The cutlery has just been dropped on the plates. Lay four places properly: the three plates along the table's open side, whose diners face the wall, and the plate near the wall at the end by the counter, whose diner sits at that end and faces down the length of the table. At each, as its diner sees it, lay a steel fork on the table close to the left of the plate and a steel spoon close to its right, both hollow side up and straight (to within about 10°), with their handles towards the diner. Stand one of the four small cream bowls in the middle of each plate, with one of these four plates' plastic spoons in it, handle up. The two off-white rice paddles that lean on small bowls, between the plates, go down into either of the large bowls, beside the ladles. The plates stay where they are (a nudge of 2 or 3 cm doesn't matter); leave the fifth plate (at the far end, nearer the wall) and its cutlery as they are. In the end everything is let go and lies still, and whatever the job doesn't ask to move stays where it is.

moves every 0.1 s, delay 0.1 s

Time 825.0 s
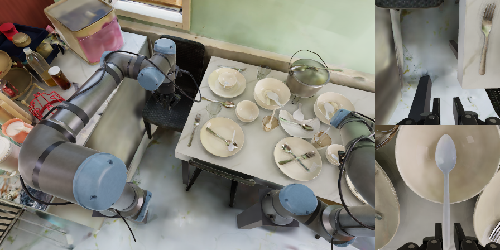C561 R681745327490596473595501469017 L475709387496599486595500469019

R500470501
R500473501501502499511
R499482501502505498511
R488488504503513497511
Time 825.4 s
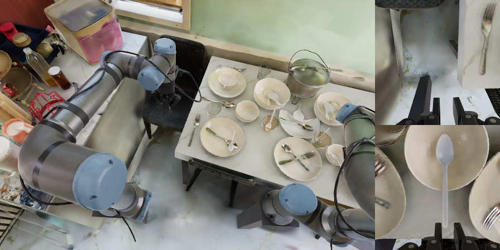C561 R681736327491596473594500467028 L475709387496599486595500469019

R476488506505520496500
R454491512506526495500
R439495516506528494500
R427498521507532493500
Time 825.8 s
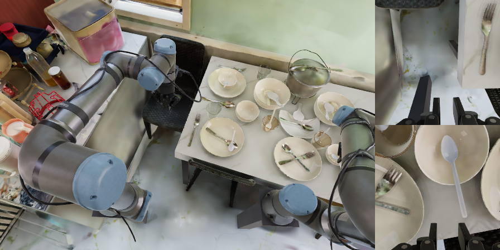C561 R667733331491598482581497441028 L475709387496599486595500469019

R426499521508535492500
R427501520508534493500
R429503519507531493500
R442506515506526495500
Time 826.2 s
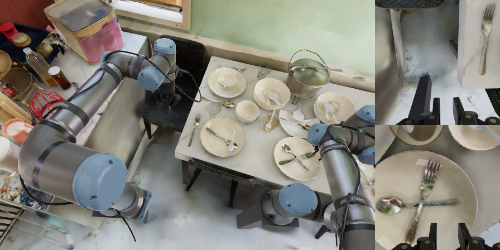C561 R641733339495600494550497413028 L475709387496599486595500469019

R454508512505524495500
R474507506504517497500
R483505504502511497500
R495502501501504499500
